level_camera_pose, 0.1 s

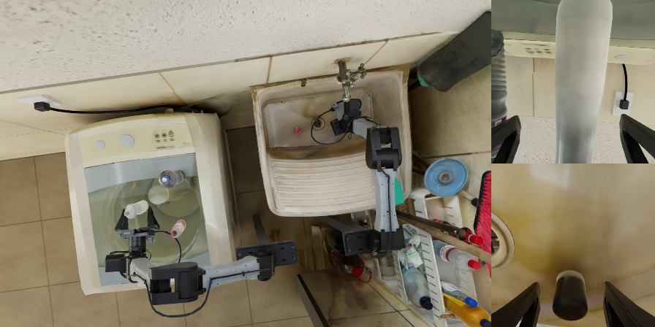R 430 1520 232, 1 99 14, 92 -6 38, 57. L -373 1199 -125, -7 21 98, -99 8 -9, 89. Camera 1379, 0 100 4, 100 0 0
R607880308501599514592494538057 L407800219493521598401508491089

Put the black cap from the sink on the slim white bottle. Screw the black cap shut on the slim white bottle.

R607880308501599514592494538058 L405795219492520598400501491088
